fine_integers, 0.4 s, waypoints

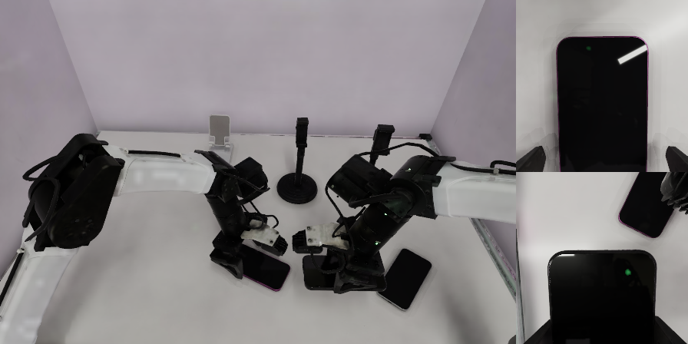R 182 -138 122, -1 32 -95, 100 0 -1, 72. L 273 29 26, -16 -30 -94, -90 44 1, 93. Camera -170 4 676, 75 1 -67, 2 -100 1
18233,-13800,12247,-20426,-20388,-3260,7177,27284,2862,2607,14941,-23980,2506,9316

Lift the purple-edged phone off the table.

18233,-13800,12246,-20426,-20388,-3259,5021,27493,3012,1697,15121,-24029,2293,9408
